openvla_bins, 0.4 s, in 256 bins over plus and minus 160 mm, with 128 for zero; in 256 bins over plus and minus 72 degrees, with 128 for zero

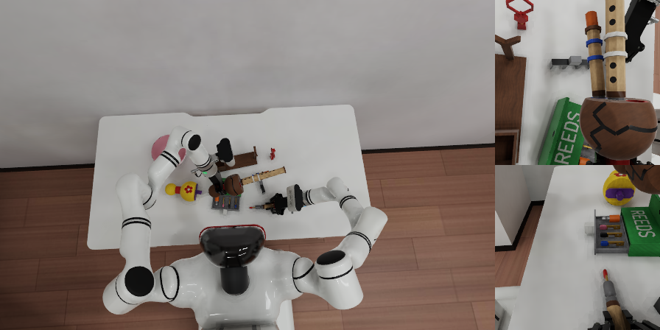R 91 174 1290, -72 25 65, -5 -95 30, 16. L -96 90 1182, 25 51 82, 19 81 -56, 30. Camera 1300, 0 -30 -95

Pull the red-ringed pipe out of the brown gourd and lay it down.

128 128 128 128 128 128 139 128 128 128 128 128 128 0
